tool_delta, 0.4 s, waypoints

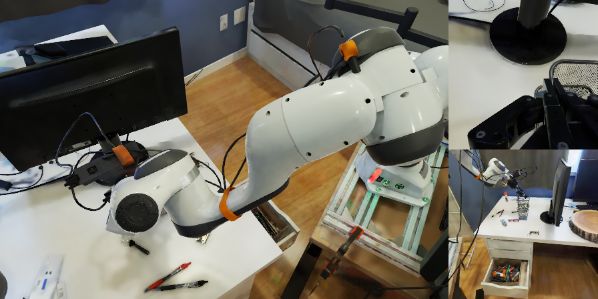R -256 697 461, -33 69 64, 84 -9 53, 5. Camera 877, 0 77 63, 100 0 0

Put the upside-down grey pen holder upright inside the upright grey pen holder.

R477490522503498501495
